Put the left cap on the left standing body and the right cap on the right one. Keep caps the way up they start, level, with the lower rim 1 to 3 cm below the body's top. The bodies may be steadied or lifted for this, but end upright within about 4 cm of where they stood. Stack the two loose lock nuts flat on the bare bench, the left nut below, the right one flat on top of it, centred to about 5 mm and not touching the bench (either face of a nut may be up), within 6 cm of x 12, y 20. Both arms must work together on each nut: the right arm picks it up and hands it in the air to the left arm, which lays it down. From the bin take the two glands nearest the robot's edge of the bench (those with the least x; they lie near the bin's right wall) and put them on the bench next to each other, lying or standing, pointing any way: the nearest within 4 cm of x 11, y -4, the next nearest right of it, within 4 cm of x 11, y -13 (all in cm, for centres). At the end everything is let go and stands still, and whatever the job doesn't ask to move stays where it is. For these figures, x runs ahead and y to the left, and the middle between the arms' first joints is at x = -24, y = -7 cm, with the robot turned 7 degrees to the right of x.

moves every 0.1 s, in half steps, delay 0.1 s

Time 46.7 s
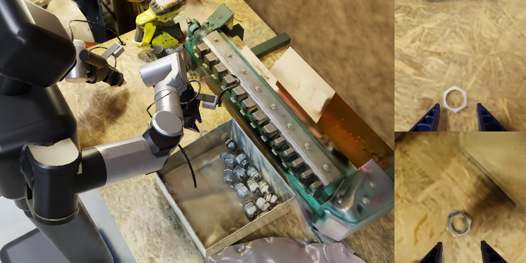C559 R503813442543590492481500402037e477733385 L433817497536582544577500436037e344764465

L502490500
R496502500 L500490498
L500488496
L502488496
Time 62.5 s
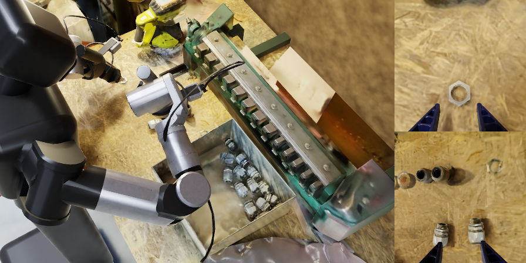C559 R483782434517588544547532418036e493729345 L431811497536582544577500436037e343763466

L498484496
L500494500
hold
hold
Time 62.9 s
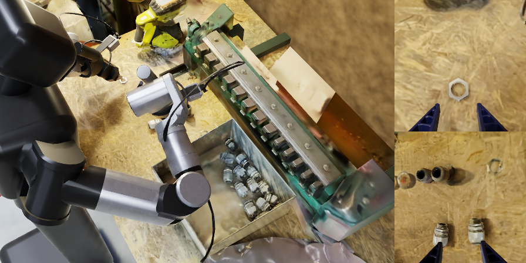C559 R483782434517588544547532418036e493729345 L431808496537582544577500436037e343763466

hold
hold
hold
hold
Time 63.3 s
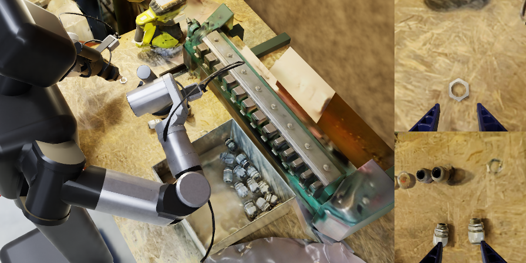C559 R483782434517588544547532418036e493729345 L430808496537582544577500436037e343763466

hold
hold
hold
hold
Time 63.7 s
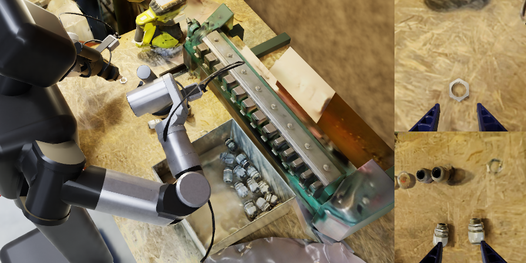C559 R483782434517588544547532418036e493729345 L430808496537582544577500436037e343763466

hold
hold
hold
hold
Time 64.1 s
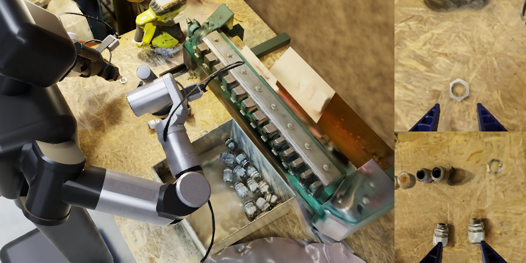C559 R483782434517588544547532418036e493729345 L430808496537582544577500436037e343763466

done
